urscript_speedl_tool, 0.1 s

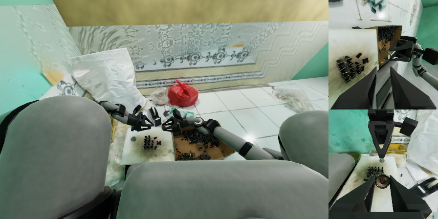R 4 506 346, -96 28 -7, -7 0 100, 33. L -75 485 337, 81 58 6, 58 -81 4, 29. Base. Camera 732, 0 72 69, 100 0 0

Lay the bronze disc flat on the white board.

speedl(in_tool([0.000, 0.000, 0.000, 0.00, 0.00, 0.00]), a=5) # right
rq_move(255) # right
speedl(in_tool([0.010, 0.027, 0.017, 0.00, 0.00, 0.00]), a=5) # left
rq_move(172) # left
set_base([0.000, 0.000, 0.00])
